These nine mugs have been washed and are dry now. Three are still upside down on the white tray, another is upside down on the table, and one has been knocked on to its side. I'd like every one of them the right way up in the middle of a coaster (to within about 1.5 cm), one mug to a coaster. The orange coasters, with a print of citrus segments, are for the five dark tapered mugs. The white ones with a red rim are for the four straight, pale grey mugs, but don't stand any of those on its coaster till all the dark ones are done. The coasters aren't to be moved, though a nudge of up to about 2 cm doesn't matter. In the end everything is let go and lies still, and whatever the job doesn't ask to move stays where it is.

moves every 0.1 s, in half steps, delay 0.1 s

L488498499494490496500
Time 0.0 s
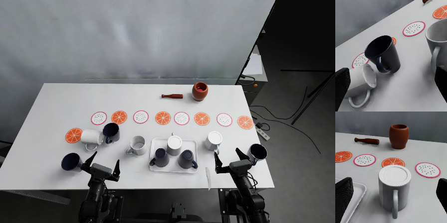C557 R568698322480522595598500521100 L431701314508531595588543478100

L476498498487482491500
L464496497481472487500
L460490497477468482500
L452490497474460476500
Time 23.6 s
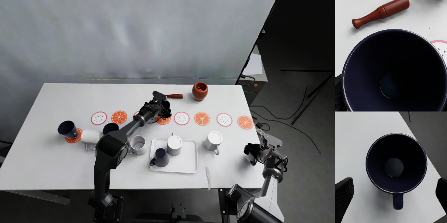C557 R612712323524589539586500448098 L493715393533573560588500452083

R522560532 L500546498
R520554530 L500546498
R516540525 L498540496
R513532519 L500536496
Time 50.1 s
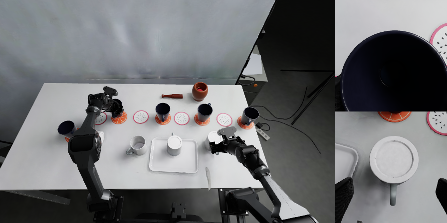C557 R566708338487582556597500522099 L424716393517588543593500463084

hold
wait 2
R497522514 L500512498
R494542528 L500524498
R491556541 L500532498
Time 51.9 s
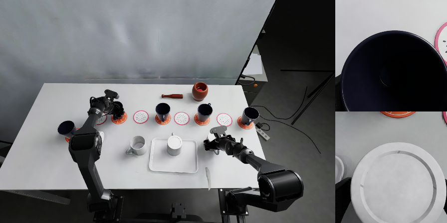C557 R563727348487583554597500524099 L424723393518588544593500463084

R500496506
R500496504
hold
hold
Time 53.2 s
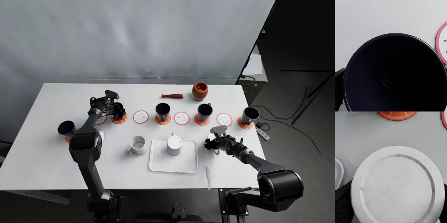C557 R563726349487582555597500523079 L424724393518588544593500463099

R500484502502500500490 L492468475
R500468502 L489450463
R500454502 L485442453494500500500
R497438508506502502490 L506442440495492492500
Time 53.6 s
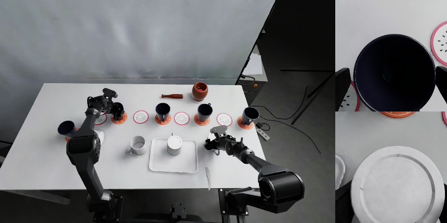C557 R563725348487584553597500523079 L423716391518587546593501463099

R493428512506502504490 L529440434497484484500
R475426512501506514490 L563452428502470472500
R459430511496510522490 L590462426505462462500
R441436510492514531490 L608476428507456454500
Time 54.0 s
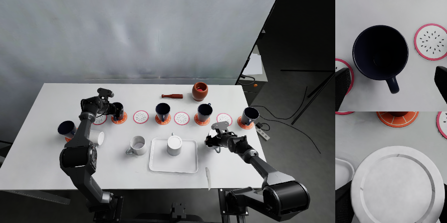C557 R562716348485584552598504522079 L428704381520585549596493473099

R431440511489518537490 L609482434512454451500
R423444510487520541490 L605486437512456449500
R419448510485520543490 L601488439514456449500
R419454510481518545490 L597488439512458447500
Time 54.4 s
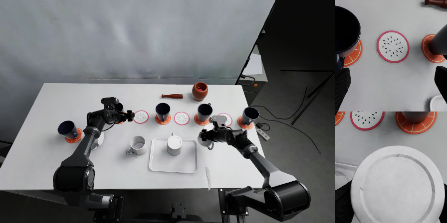C557 R551708349475585547597523511079 L445699369528575561595469495099

R417456510479518545490 L591490438512460445500
R415454510479518543490 L583492438512464443500
R415454510479518543490 L575494439512466443500
R415454510477516542490 L566494441510470441500
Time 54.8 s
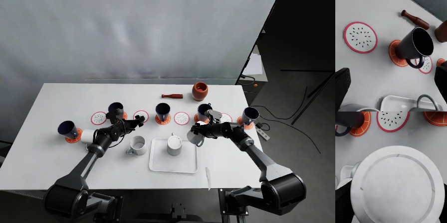C557 R540703350462584540591541499079 L459696360533562571583445509099

R415454508475516542490 L560492442510472439500
R411454508475516542490 L550492443510476439500
R411456506473516542490 L544492445511478437500
R409456505471514542490 L534492448509482436500
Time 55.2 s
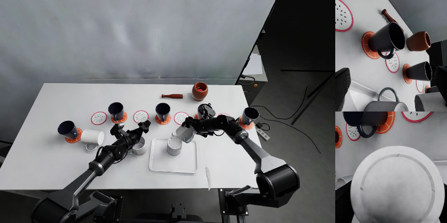C557 R525697351447579531578559482079 L471694348539542582554418516099

R409456505471514542490 L528490450509486434500
R410456503471512540490 L524488452509492436500
R412456504471512540490 L521486453511494437500
R418458502471510538490 L515484457508496438500
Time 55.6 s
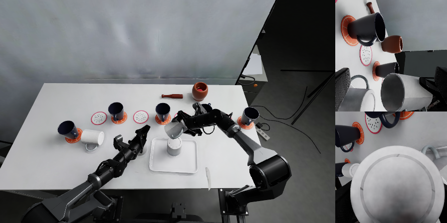C557 R511693353435572523564569465079 L475692340543523587518403516099

R424460500471510534490 L511482459508498440500
R432460501476508530490 L506480468506500444500
R436460499478508528490 L506480476506502448500
R444462500480506527490 L512486497505502462500
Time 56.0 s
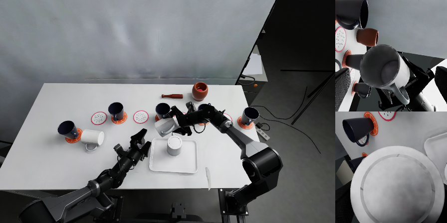C557 R500690353425565516551571451079 L476688335544503590484402512099

R448462498480506525490 L523494512502504476500
R464468497487504519490 L519504511501504490500
R478472496493502514490 L516506505
R488474497499500510490 L510502503
